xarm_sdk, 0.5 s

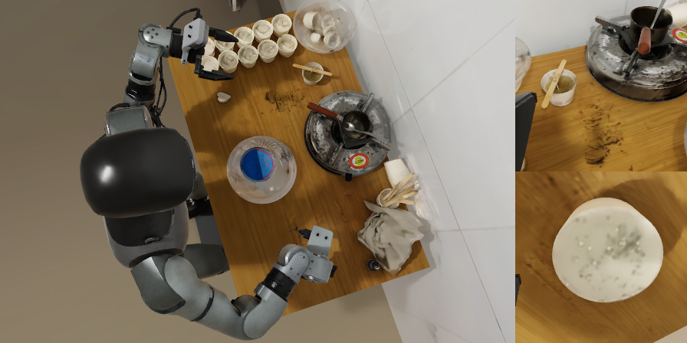R 265 -201 59, -1 0 -100, 79 -61 -1, 82. L 218 282 237, 89 -36 -28, -36 -93 3, 82. Camera 176 -114 1044, 4 17 -99, 96 -27 -1
right.set_servo_cartesian([265.4, -201.4, 59.2, -179.4, 0.4, 52.5])
right.set_gripper_position(850)
left.set_servo_cartesian([217.7, 282.1, 236.7, 173.8, -73.6, -15.4])
left.set_gripper_position(850)

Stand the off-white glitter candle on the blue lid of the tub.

right.set_servo_cartesian([266.0, -201.5, 31.6, -179.6, 0.5, 52.4])
left.set_servo_cartesian([217.7, 282.1, 236.8, 173.8, -73.6, -15.5])
